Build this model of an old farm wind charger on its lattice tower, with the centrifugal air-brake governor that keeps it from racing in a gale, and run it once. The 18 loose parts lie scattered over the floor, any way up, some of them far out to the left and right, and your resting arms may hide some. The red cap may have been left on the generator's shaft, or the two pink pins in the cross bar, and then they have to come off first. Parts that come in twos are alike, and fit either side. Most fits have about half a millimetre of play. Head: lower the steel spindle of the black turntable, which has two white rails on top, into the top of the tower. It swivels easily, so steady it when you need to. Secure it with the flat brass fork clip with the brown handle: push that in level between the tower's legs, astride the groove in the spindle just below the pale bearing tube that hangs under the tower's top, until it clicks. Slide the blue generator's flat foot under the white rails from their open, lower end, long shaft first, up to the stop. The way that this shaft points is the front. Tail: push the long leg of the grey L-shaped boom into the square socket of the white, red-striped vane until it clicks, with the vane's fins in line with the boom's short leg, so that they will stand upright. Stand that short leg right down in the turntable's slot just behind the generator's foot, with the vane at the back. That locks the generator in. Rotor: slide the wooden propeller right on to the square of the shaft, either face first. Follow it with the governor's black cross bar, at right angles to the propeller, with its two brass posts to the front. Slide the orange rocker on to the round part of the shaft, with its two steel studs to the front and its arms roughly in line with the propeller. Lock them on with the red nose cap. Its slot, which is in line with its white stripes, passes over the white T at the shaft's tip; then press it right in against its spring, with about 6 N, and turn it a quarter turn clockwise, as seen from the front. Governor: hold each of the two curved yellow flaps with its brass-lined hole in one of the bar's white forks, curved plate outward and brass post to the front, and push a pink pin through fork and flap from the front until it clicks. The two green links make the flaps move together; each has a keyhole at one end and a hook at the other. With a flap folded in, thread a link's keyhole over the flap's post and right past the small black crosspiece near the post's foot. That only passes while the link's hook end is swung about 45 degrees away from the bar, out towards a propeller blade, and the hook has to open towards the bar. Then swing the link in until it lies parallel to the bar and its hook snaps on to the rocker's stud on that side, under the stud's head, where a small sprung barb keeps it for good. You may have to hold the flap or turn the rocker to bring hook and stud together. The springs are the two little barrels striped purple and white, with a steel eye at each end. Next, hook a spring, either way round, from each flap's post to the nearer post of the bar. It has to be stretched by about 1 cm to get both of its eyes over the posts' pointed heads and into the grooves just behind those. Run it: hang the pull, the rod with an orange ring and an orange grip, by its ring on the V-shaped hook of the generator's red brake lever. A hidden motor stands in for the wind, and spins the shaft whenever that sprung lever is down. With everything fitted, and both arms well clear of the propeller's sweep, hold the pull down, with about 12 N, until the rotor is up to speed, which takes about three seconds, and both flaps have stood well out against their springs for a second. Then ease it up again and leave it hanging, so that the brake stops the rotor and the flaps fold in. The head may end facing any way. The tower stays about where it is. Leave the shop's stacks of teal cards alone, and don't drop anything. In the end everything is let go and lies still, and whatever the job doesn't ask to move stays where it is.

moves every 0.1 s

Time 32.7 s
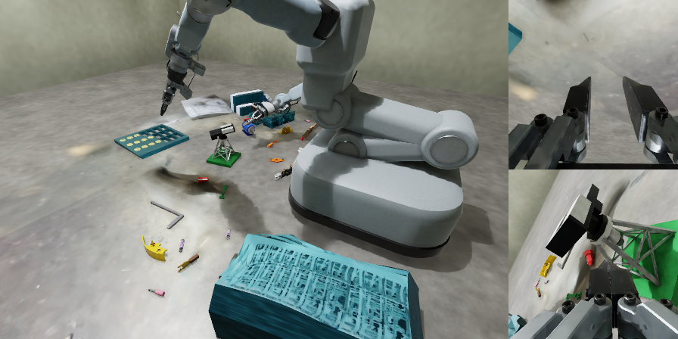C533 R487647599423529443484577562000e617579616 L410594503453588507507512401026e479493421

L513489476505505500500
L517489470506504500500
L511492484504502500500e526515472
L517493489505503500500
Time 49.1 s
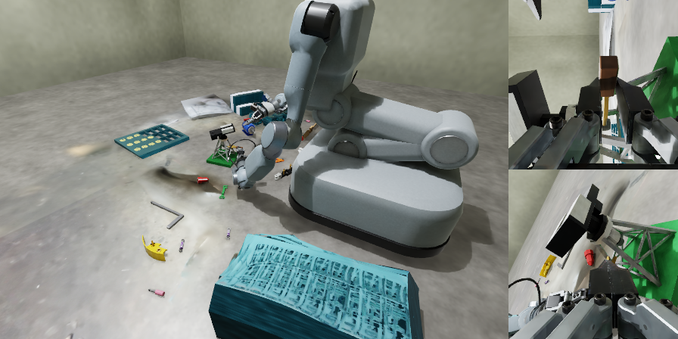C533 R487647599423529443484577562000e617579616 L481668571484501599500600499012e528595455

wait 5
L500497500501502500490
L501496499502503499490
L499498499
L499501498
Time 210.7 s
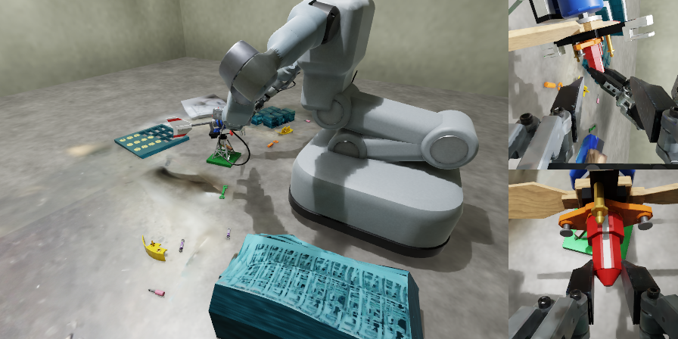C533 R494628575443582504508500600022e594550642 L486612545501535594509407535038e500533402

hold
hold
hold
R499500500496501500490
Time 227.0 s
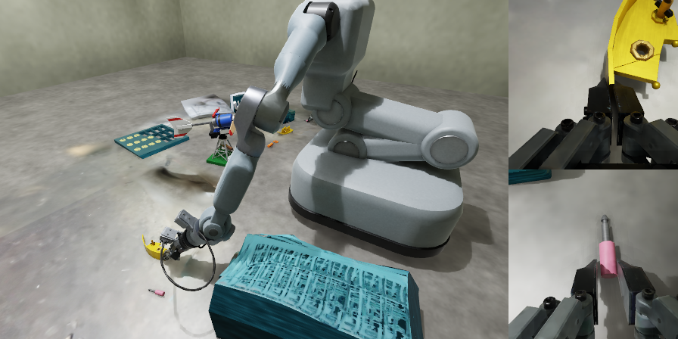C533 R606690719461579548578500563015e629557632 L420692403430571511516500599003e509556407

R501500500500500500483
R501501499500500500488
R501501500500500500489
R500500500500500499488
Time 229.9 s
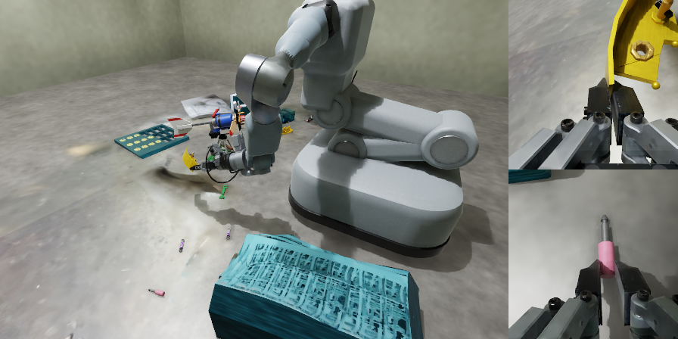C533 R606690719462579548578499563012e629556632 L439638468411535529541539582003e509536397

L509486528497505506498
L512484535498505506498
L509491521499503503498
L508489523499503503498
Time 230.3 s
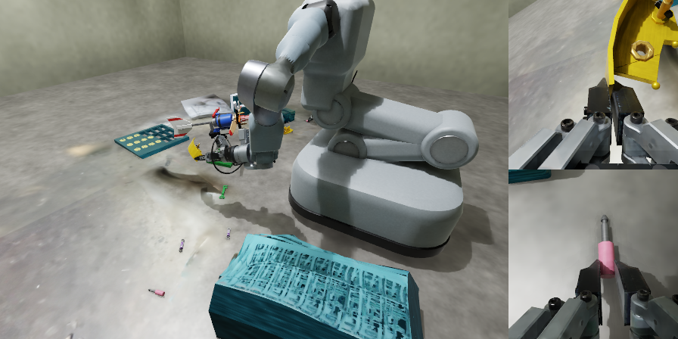C533 R606690719462579548578499563012e629556632 L443632479410529533543546578003e510540398

L509486528497504506498
L512483535498505506498
L508490521499503503498
L507489522499503504498
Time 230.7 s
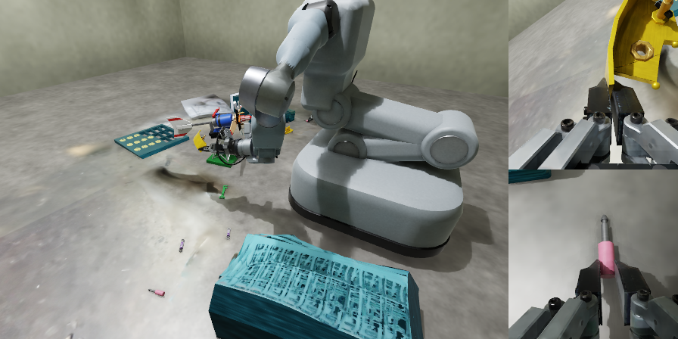C533 R606690719462579548578499563012e629556632 L445627488410524537544551574003e510543399

L509485528497504506498
L512483534497505506498
L508488522499503504498e507510501
L508489522499503504498e508511501
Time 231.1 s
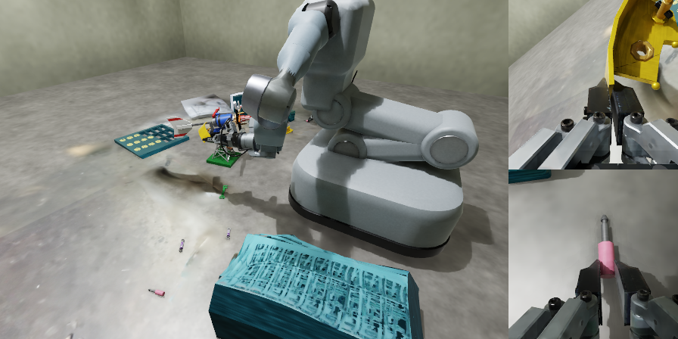C533 R606690719462579548578499563012e629556632 L448621498411518541543558569003e512547401

L510487527497504505498
L512483533497505505498
L507488523499504504498
L508488523499504504498
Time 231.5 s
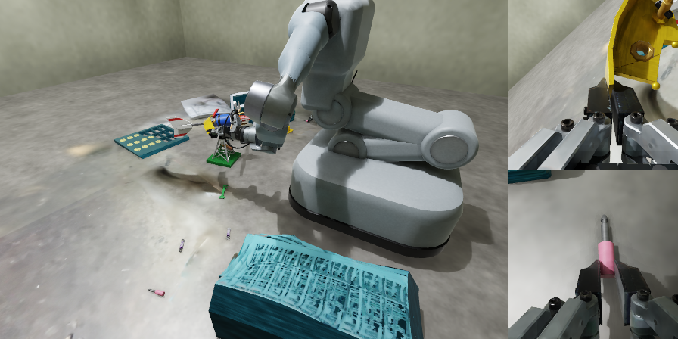C533 R606690719462579548578499563012e629556632 L452615508412513546543563564003e513551402

L510486528497504505498
L512482534498505506498
L508488523499503504498
L507489522498503504498e506511505
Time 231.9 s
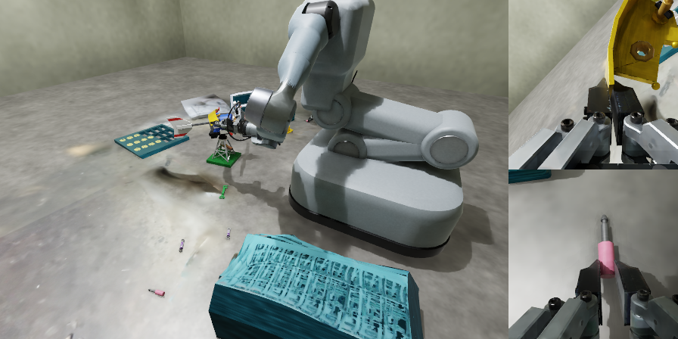C533 R606690719462579548578499563012e629556632 L455610519414508550541570559003e513556405

L510486528497505505498e505513506
L511483532498505506498
L507488521499503504498
L508489523499503504498
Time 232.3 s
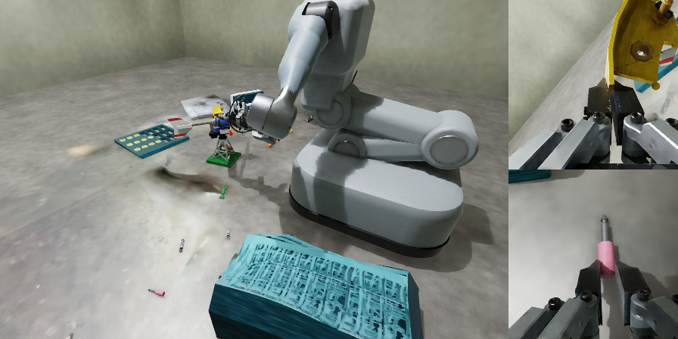C533 R606690719462579548578499563012e629556632 L458604529417503555538575554003e514561408

L510487530497505506498
L511485535497506506498
L507490522498503504498
L508490523499503504498
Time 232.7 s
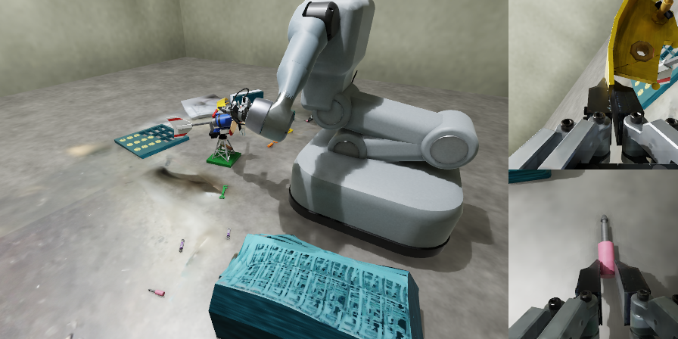C533 R606690719462579548578499563012e629556632 L461600540420499560535580548003e513565412

L511490530497505506498
L512488535497506507498
L507492523498503504498
L507493523498503504498e502512511
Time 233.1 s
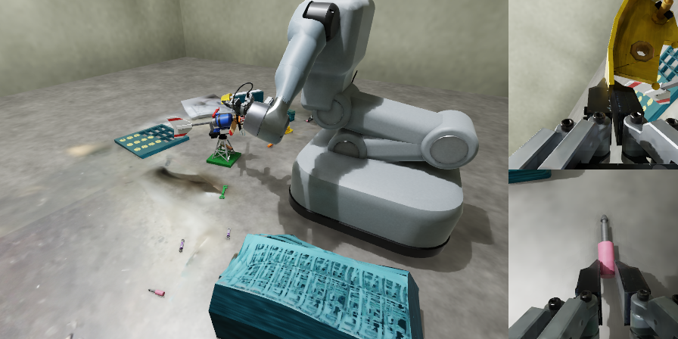C533 R606690719462579548578499563012e629556632 L465596551424496565532585542003e511569417

L510491530497505507498e502514515
L510489534497505507498
L506493522498503504498
L507493522499503504498
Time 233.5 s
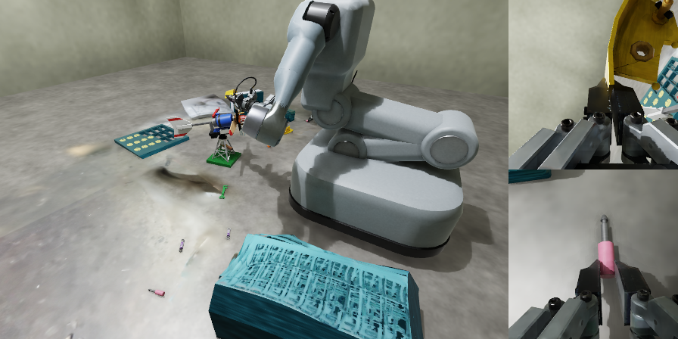C533 R606690719462579548578499563013e629556632 L468593561429492570527589537003e511574423

L509494526497504506498
L509493526498504505498
L507495520498503504498e505510510
L506495517498503503498e509510508
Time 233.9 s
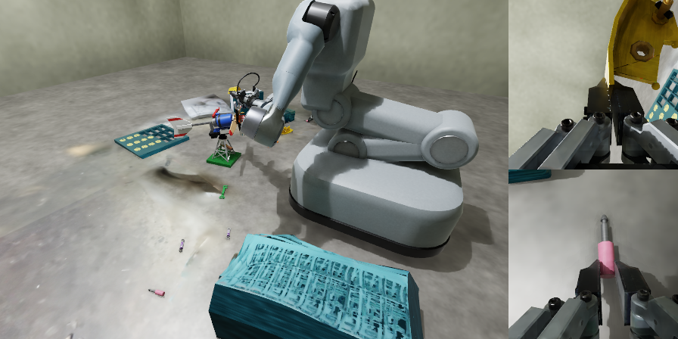C533 R606690719462579548578499563013e629556632 L472591571434490574522592532003e510577428

L502498508
L502503503
L503508502
L504509502
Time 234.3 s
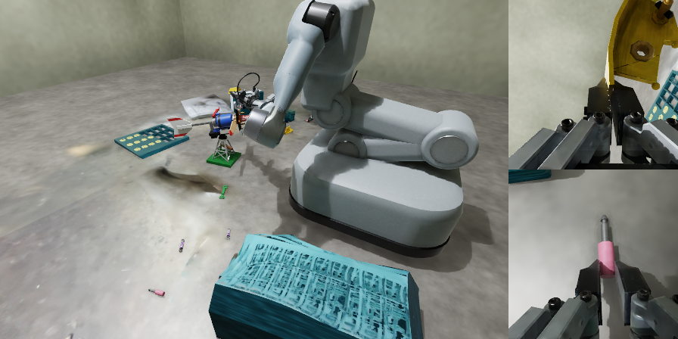C533 R606690719462579548578499563013e629556632 L472592572434490574522592532003e511578429

L504508503500500501498e515508501
L505507503e517509501
L502509501
L502507501
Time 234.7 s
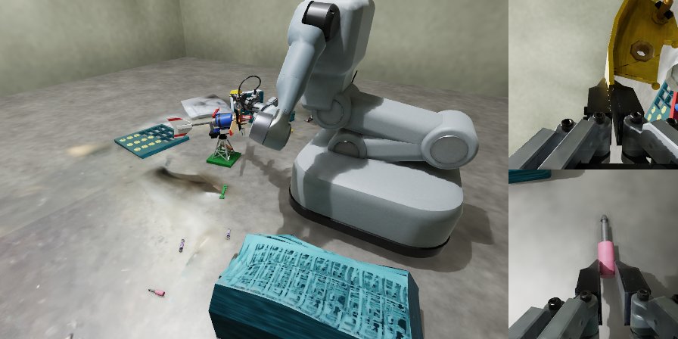C533 R606690719462579548578499563013e629556632 L473595573434490575521593531003e515581429

L502503501
L502501501e507503499
L502499501e507503499
hold
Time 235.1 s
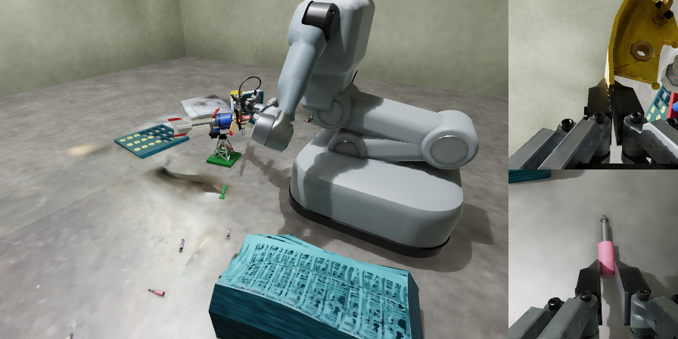C533 R606690719462579548578499563013e629556632 L473596573434490575521593531003e517581429

hold
L502499501
L502499501
hold
hold
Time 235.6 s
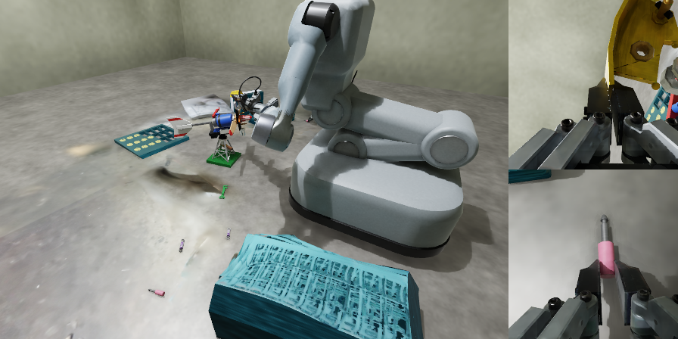C533 R606690719462579548578499563013e630555633 L474596573434490575521592532003e517582429

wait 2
R500488500
R499475500
R488469486496499503490
R474472467491497505490
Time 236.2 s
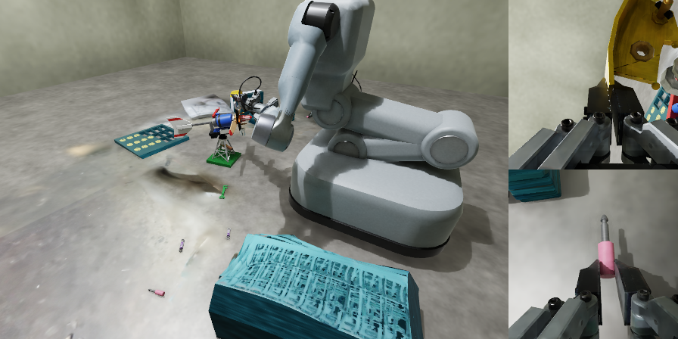C533 R604681716461580545577503563013e635543637 L474596573434490575521592532003e517582429

R470480461490497506490
R473484466491498505490
R477486469492498504490
R485489483496499503490
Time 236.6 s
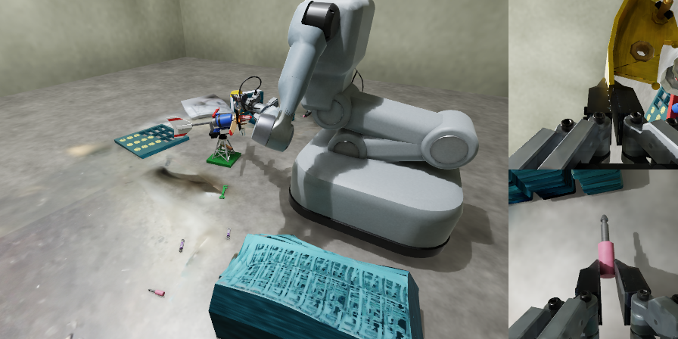C533 R595674703455582534575514565013e639531639 L474596573434490575521592532003e517582429

R485490483495499503490
R482487476493499504490
R478483474493498505490
R486490483496499503490
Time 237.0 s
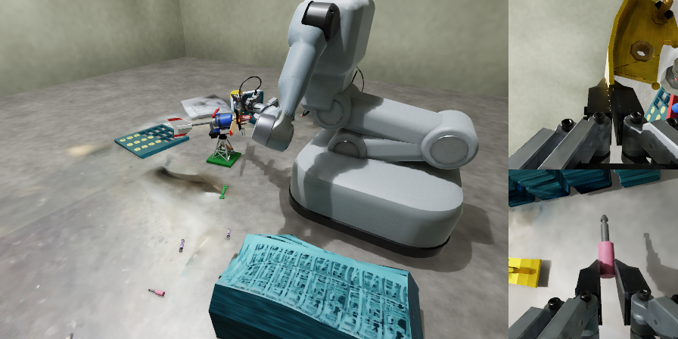C533 R589670695450583526573523565013e640526640 L474596573434490575521592532003e517582429

R485490483495499503490
R482486478493498503490
R478482475493498504490
R485489485496499503490
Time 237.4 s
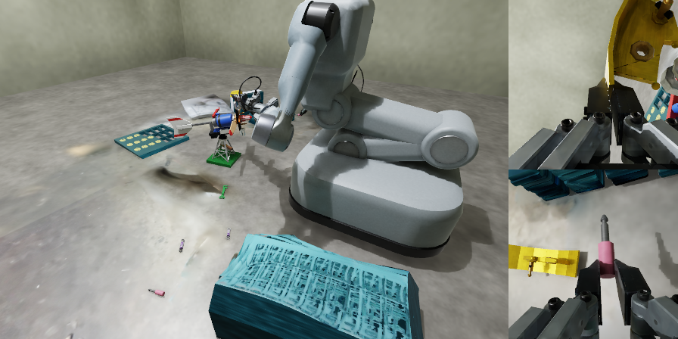C533 R583665686446583518570532564013e642521640 L474596573434490575521592532003e517582429

R485490483495499503490
R483487478494499504490
R478483474493498505490
R486490483495499503490
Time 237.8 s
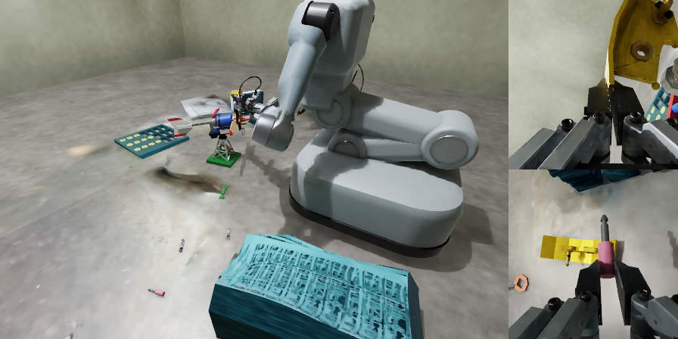C533 R576661677442581510567540562013e642518640 L474596573434490575521592532003e517582429

R486489484496499503490
R483486478494499503490
R478483473493498504490
R485489484496499503490
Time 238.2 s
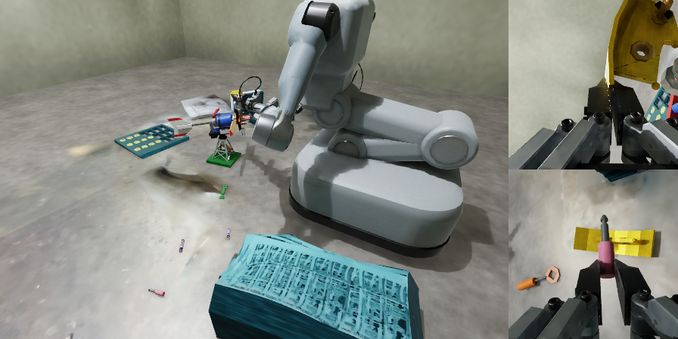C533 R570656669439579502564548560013e643515639 L474596573434490575521592532003e517582429

R486489484495499503490
R483486478493499504490
R478483475493498505490
R486489484496499503490
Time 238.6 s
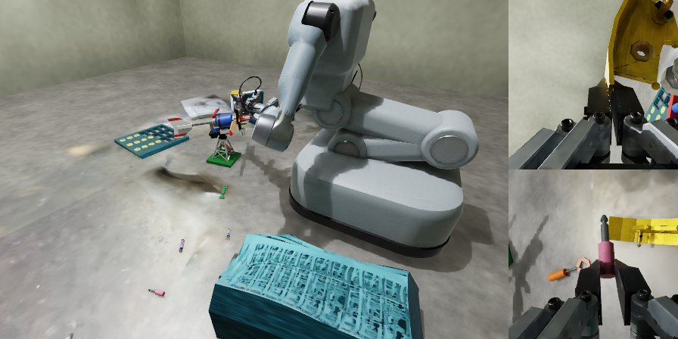C533 R564651660435576494561556557013e643513639 L474596573434490575521592532003e517582429

R486489485496499503490
R483486479494499503490
R478483473493498504490
R486489484496499503490
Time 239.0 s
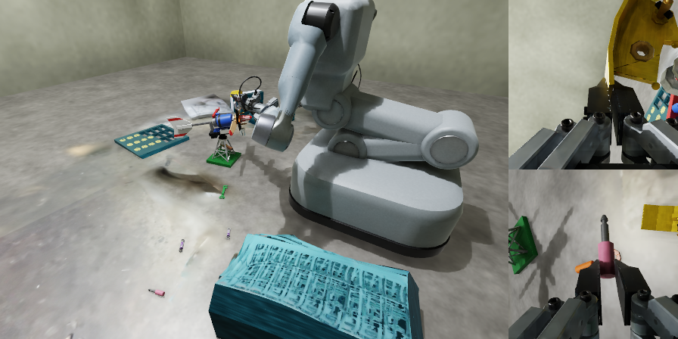C533 R558647652433573487557562553013e644512639 L474596573434490575521592532003e517582429

R486489484495499503490
R483486479493499503490
R478483474493498505490
R486489485496499503490
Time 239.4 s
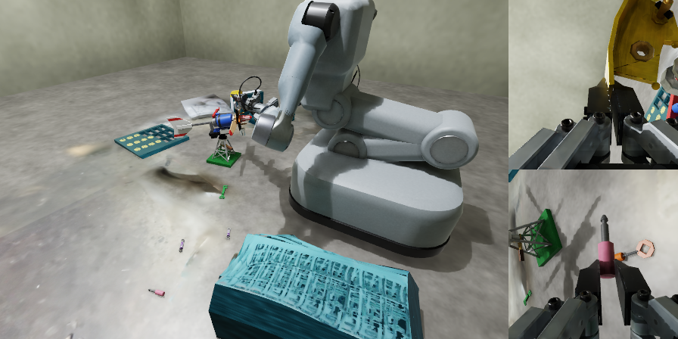C533 R552642644430569480553569549013e644512639 L474596573434490575521592532003e517582429

R487489484496499503490
R483486478494498504490
R479483472492498504490
R485489484495499503490
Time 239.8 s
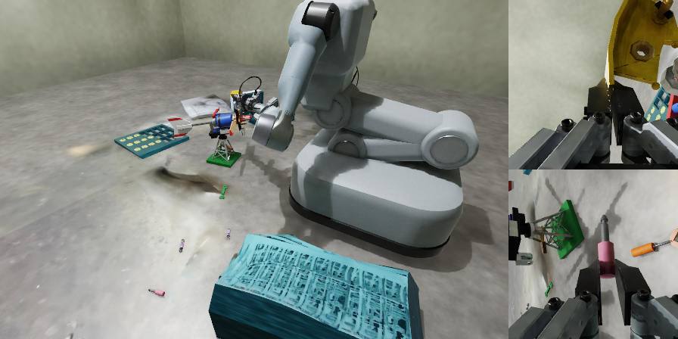C533 R546637636428564473550575544013e644512639 L474596573434490575521592532003e517582429

R485489483495499503490
R482487478494499503490
R478484471493498504490
R486490482495499503490
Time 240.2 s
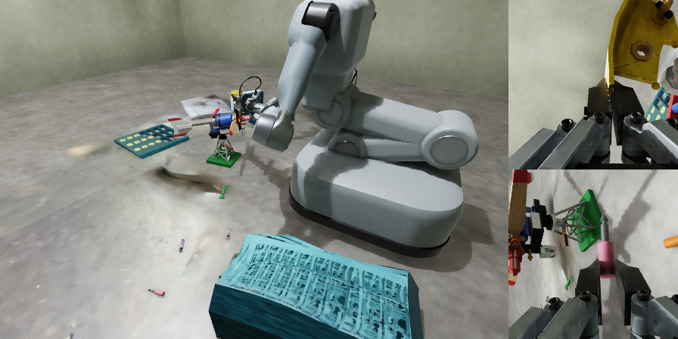C533 R540632626426558466545580538013e643513639 L474596573434490575521592532003e517582429

R486489483495499503490
R482486478494498504490
R477483471492498505490
R486489483495499503490
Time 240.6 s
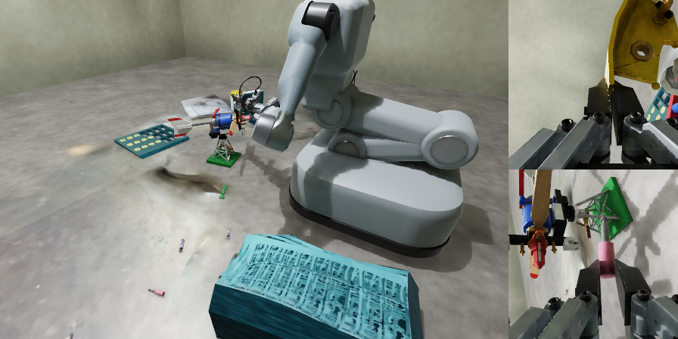C533 R533628618424551460541585532013e642516640 L474596573434490575521592532003e517582429

R486489483495499503490
R482486478494499504490
R478483471492498505490
R486489482495498503490
